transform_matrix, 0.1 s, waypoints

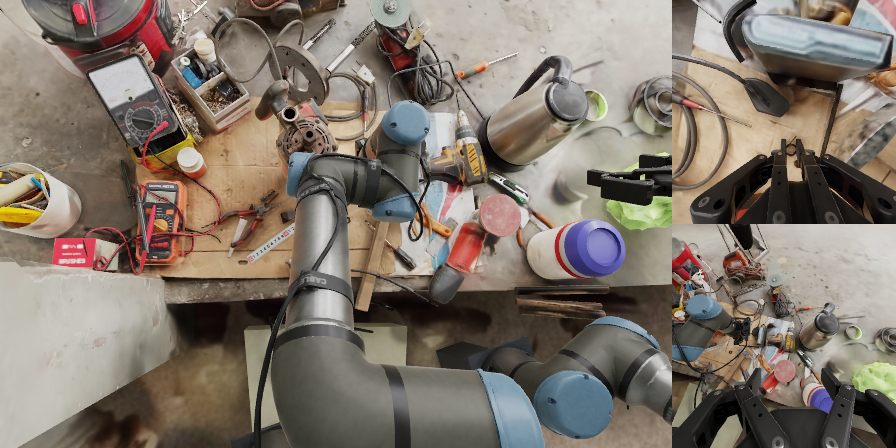R 377 -332 419, 46 -1 -89, 1 -100 2, 88. L 553 -82 22, 1 0 -100, -100 -8 -1, 17. Camera 337 185 908, 13 -19 -97, -28 -95 14
right matrix: 0.889 0.014 0.459 0.377 0.021 -1.000 -0.012 -0.332 0.458 0.021 -0.889 0.419; gripper: 0.088
left matrix: 0.084 -0.996 0.008 0.553 -0.996 -0.084 -0.001 -0.082 0.001 -0.008 -1.000 0.022; gripper: 0.017

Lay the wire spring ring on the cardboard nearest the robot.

left matrix: 0.092 -0.996 0.007 0.553 -0.996 -0.092 -0.001 -0.082 0.001 -0.007 -1.000 0.020; gripper: 0.000
